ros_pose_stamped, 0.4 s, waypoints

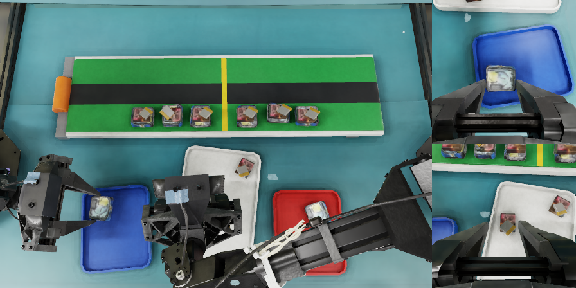R -33 44 55, 70 7 -71, 8 -100 -2, 39. L -60 222 40, -3 -67 -74, -100 6 -1, 42. Camera -133 0 685, 28 0 -96, 0 -100 0
right_pose: {position: {x: -0.0335, y: 0.0437, z: 0.0552}, orientation: {x: -0.924, y: -0.031, z: -0.380, w: 0.025}}
right_gripper: {position: 0.0386}
left_pose: {position: {x: -0.0605, y: 0.2218, z: 0.0395}, orientation: {x: 0.640, y: -0.679, z: 0.249, w: 0.259}}
left_gripper: {position: 0.0417}

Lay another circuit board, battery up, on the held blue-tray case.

right_pose: {position: {x: -0.0319, y: 0.0391, z: 0.0310}, orientation: {x: -0.923, y: -0.033, z: -0.383, w: 0.010}}
right_gripper: {position: 0.0383}
left_pose: {position: {x: -0.0333, y: 0.1878, z: 0.0712}, orientation: {x: 0.592, y: -0.733, z: 0.216, w: 0.256}}
left_gripper: {position: 0.0000}
